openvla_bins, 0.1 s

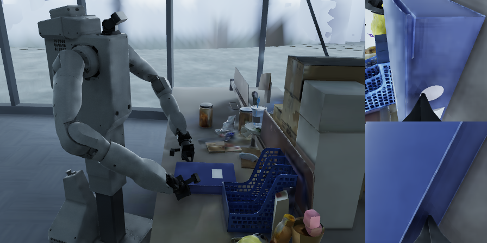R 18 331 1576, 36 27 89, 40 82 -41, 0. L 43 230 1814, 18 67 -72, -8 74 67, 0. Base. Head 19 55. Camera 884, 0 -94 -34

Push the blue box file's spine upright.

128 131 118 127 128 128 0 132 124 141 131 126 128 0 128 128 128 128 128
